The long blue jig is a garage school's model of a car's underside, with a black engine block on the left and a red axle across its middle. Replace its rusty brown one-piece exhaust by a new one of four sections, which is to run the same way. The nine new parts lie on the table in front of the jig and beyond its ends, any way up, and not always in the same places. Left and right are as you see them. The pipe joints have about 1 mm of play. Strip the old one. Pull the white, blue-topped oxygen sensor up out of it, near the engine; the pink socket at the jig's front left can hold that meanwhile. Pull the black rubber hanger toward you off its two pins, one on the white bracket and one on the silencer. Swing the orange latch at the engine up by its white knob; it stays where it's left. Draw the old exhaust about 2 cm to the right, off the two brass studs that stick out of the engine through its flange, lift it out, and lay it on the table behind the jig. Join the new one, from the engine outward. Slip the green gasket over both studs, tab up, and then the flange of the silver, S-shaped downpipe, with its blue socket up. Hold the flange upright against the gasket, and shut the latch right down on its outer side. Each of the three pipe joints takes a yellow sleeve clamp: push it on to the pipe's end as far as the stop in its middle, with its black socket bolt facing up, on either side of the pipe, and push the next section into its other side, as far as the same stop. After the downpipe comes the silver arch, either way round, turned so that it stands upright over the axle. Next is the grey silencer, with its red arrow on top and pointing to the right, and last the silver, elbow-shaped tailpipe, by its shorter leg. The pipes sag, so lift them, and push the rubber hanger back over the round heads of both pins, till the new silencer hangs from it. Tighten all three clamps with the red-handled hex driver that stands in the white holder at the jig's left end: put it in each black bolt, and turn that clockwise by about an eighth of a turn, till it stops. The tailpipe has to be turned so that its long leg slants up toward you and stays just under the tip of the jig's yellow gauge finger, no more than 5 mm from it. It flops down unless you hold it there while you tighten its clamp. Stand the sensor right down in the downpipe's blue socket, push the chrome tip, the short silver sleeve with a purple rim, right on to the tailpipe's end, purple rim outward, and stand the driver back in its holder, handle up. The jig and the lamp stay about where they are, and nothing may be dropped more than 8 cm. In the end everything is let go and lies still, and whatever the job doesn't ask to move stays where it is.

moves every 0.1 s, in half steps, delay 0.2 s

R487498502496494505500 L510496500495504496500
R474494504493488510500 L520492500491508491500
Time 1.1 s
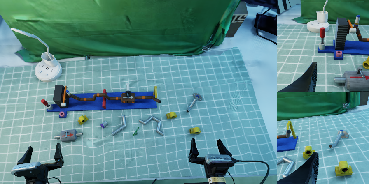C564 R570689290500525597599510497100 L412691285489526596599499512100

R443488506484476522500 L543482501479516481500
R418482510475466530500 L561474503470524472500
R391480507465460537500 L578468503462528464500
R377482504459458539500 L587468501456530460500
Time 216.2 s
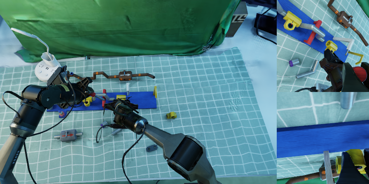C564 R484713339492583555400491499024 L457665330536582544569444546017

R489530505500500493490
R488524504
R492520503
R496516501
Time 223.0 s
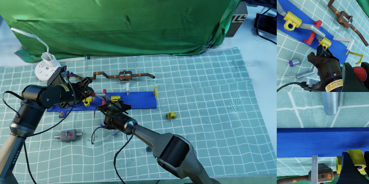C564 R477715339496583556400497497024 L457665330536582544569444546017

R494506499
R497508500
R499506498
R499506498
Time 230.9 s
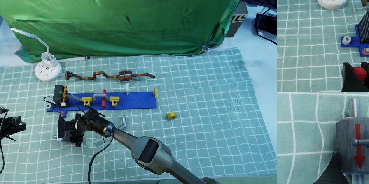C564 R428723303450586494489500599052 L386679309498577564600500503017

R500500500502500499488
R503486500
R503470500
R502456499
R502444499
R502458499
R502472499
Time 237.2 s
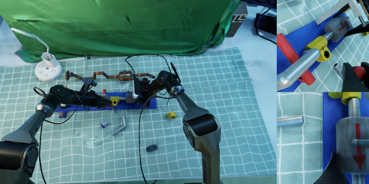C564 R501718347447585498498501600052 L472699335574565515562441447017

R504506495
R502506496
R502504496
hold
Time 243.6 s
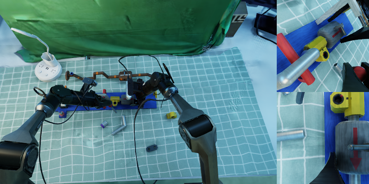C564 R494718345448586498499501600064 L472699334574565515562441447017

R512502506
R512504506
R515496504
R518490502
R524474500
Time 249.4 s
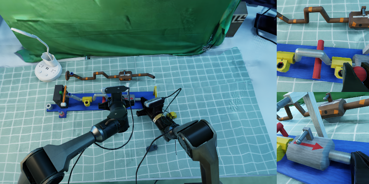C564 R508720348450531581586528542000 L478695339484571568599509514017

R487502492
R487502492
R488500494
R488500494
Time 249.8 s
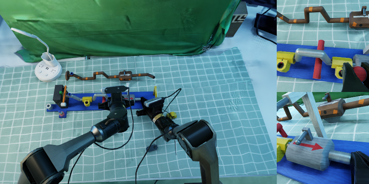C564 R508720348451531582587528541000 L477695339484571568599509514017

R488500494
R490500493
R490500493
R491500494
R491500494
R491500494
R491500494
R491500494
R491500494
R491500494
R491500494
R491500494 L500500500499498498490
R491500494 L497502500498496497490
R491500494 L497502500498496497490
R491500494 L499502498497494495490
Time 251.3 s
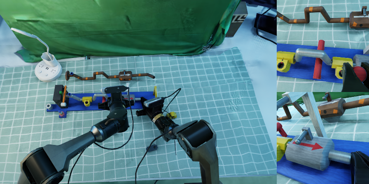C564 R508720348451532581587528541000 L477695339483571568598509515017

R491500494 L502500499498496497490
R491500494
R491500494 L503500500
R491500494 L504502502
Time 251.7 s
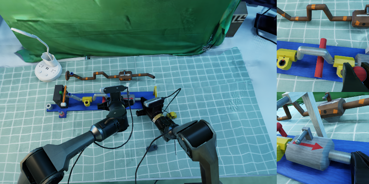C564 R508720348451532581587528541000 L476696338482572567598508517017

R491500494 L504504502
R491500494 L503506500
R491500494 L501508502
R491500494 L501510502
R491500494 L501512502
R491500494 L503512500
R491500494 L503510500
R491500494 L503510500
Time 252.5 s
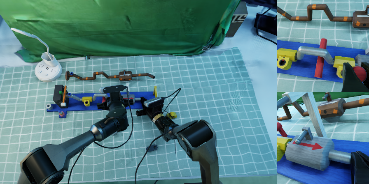C564 R508720348451532581587528541000 L476696339482572567598508518017

R491500494 L503510500
R491500494 L503510500
R491500494 L503508500
R491500494 L503508500
R491500494 L503508500
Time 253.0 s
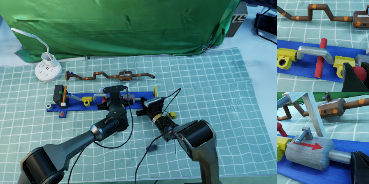C564 R508720348451532581587528541000 L476696339482572567598507518017

R491500494 L502506499
R491500494 L502504499
R491500494
R491500494
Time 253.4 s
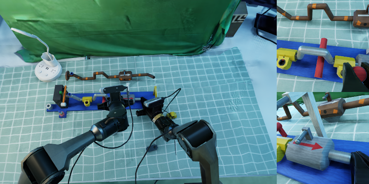C564 R508720348451532581587528541000 L476697339482572567598508518017

R491500494
R491500494
R491500494
R491500494 L502498499
R491500494 L502496499
R491500494 L502494499
R491500494 L502494499
R491500494 L500494497504500499490
R491500494 L502494496
R491500494 L501494494506502498490
R491500494 L501492494506502498490
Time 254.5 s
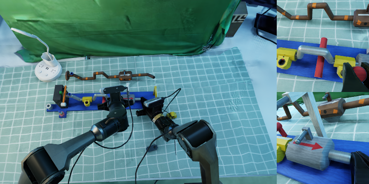C564 R508720348451532581587528541000 L476697338482572567598508518017

R491500494 L501490494506502498490
R491500494 L501490494506500498490
R491500494 L501488494506500498490
R491500494 L501488494506502498490
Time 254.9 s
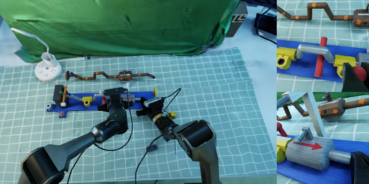C564 R508720348451532581587528541000 L476698338482570569598508517017

R491500494 L503486493506502498490
R491500494 L503486493508502497490
R491500494 L503486493508500497490
R491500494 L501486494506500498490
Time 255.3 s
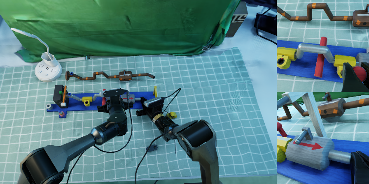C564 R508720348451532581587528541000 L476698337483569570598507517017

R491500494 L500482497507500500490
R491500494 L500480497507500500490
R491500494 L499480498
R491500494 L499480498
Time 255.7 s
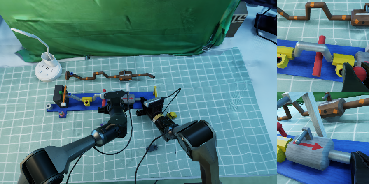C564 R508720348451532581587528541000 L477699337484568572598506516017

R491500494 L499482498
R491500494 L497486500
R491500494 L496494501
R491500494 L494500502
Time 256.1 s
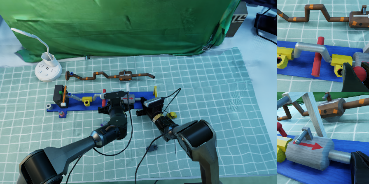C564 R508720348451532581587528541000 L477697337485567573599505516017

R491500494 L496506501
R491500494 L497508502
R491500494 L497508502
R491500494 L497508502
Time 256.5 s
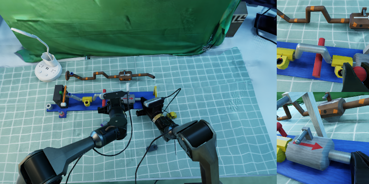C564 R508720348451532581587528541000 L477697337484566573598505517017

R491500494 L497510502
R491500494 L498510504
R491500494 L498508504
R491500494 L500508503
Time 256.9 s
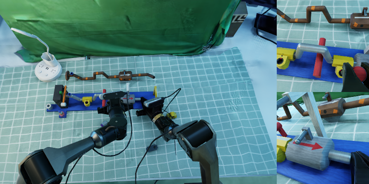C564 R508720348451532581587528541000 L476697337484566574598505517017

R491500494 L500508503
R491500494 L500508503
R491500494 L500508503
R491500494 L500508503
R491500494 L501506502
R491500494 L500504500
R491500494
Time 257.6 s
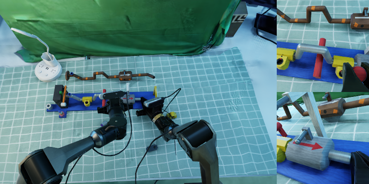C564 R508720348451532581587528541000 L476698337484566573598505517017

R491500494
R491500494
R491500494
R491500494
R491500494 L500498500
R491500494 L502496499
R491500494 L502494499
R491500494 L502492499
R491500494 L500492497503500500490
R491500494 L502492496
R491500494 L501492494504500499490
R491500494 L503492493507500500490
R491500494 L503492493507500500490
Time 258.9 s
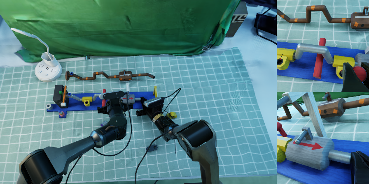C564 R508720348451532581587528541000 L476698337484566574599506516017

R491500494 L501492494507500500490
R491500494 L501490494507500500490
R491500494 L500490493507500500490
R491500494 L501490494507502500490
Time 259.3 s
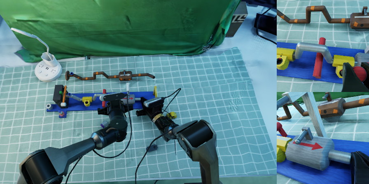C564 R508720348451532581587528541000 L476699336484563576599506516017

R491500494 L501488494507500500490
R491500494 L500488493507500500490
R491500494 L500488493507500500490
R491500494 L500488493509500499490
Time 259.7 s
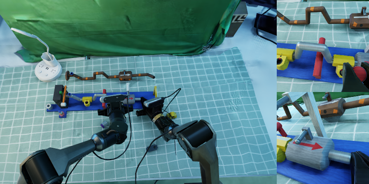C564 R508720348451532581587528541000 L477699336485562577599506515017

R491500494 L500488493509500499490
R491500494 L500488493507500500490
R491500494 L500486493507500500490
R491500494 L500488493507500500490
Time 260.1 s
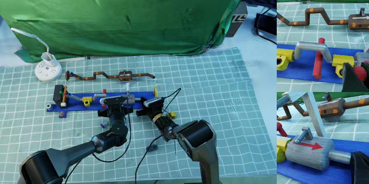C564 R508720348451532581587528541000 L477699335485559579599506514017

R491500494 L500488493506500498490
R491500494 L500490493506498498490
R491500494 L498490494
R491500494 L499490496
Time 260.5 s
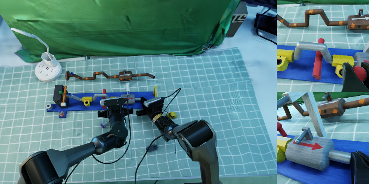C564 R508720348451532581587528541000 L477699335486558580599506513017

R491500494 L499492496
R491500494 L499492496
R491500494 L499492496
R491500494 L499494498
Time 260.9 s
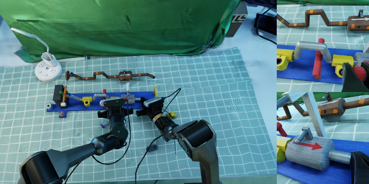C564 R508720348451532581587528541000 L477699334486557581599505514017

R491500494 L498494501
R491500494 L498496501
R491500494
R491500494
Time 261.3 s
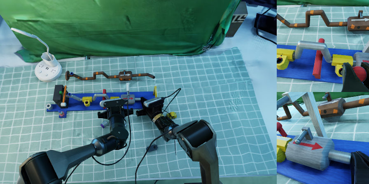C564 R508720348451532581587528541000 L477698334485556581599505514017

R491500494
R491500494
R491500494
R491500494
R491500494
R491500494
R491500494
R491500494 L501500502
R491500494 L500504503
R491500494 L498506504
R491500494 L499508506
R491500494 L499510506
R491500494 L498512504
R491500494 L500514503
R491500494 L500514503
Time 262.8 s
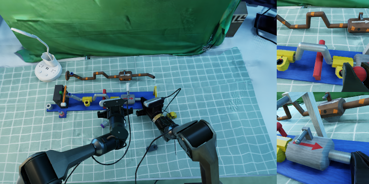C564 R508720348451532581587528541000 L477698335485556582599504515017

R491500494 L501514502
R491500494 L500514500
R491500494 L500514500
R491500494 L501514502
R491500494 L500512500
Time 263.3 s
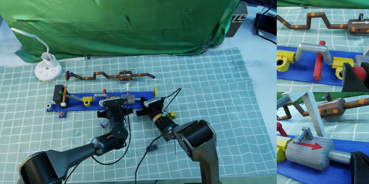C564 R508720348451532581587528541000 L476698335485556582599504515017

R491500494 L502508499
R491500494 L502508499
R491500494 L502508499
R491500494 L502508499
R491500494 L502506499
R491500494 L502506499
R491500494
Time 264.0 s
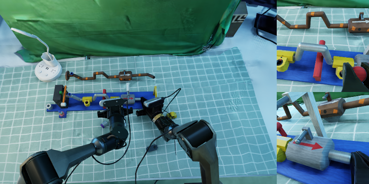C564 R508720348451532581587528541000 L477700335486556581599505514017

R491500494 L499494498
R491500494 L499494498
R491500494 L499494498
R491500494 L499494498
R491500494 L499494498
R491500494 L500494500
R491500494 L500494500
R491500494 L500496500
R491500494 L500496500
R491500494
R491500494 L498500501
R491500494 L500502503
R491500494 L501502504497500500490
R491500494 L499502506494500499490
R491500494 L500502507492500499490
R491500494 L500502507490500500490
